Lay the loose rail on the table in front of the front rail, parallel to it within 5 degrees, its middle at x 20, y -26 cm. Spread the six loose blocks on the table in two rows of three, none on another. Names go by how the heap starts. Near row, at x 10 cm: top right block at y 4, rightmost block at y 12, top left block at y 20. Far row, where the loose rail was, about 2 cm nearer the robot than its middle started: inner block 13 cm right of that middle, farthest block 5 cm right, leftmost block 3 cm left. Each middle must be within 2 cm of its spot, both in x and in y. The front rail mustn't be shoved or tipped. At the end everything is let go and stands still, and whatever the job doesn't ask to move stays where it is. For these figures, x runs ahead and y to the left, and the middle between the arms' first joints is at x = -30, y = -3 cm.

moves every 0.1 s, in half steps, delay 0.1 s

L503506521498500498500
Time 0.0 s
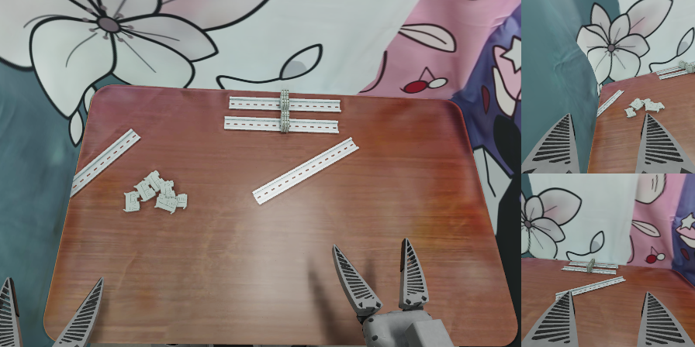C571 R555640264491537592599498510119e552596102 L423638248487537592596528502119e459596089

L507512541496500498500
L511518572495502495486e433612566
L512520592495502495487e416636600
L512522608495502495485
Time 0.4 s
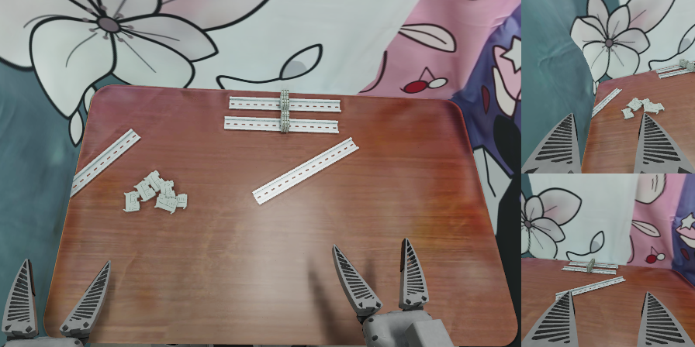C571 R555640264491537592599498510119e552596102 L424642257489541590597525501108e453609098

L513522617493502493491
L511522618493502493486
L507520620493502493492
L505526618491502493490
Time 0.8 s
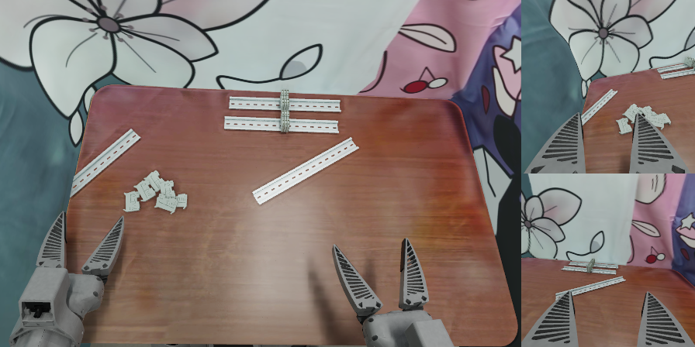C571 R555640264491537592599498510119e552596102 L427650278492548587598520498088e442632127

L503526617491502491494
L501528617489502491491
L497530617489502491495
L493534614489502489495e492494636
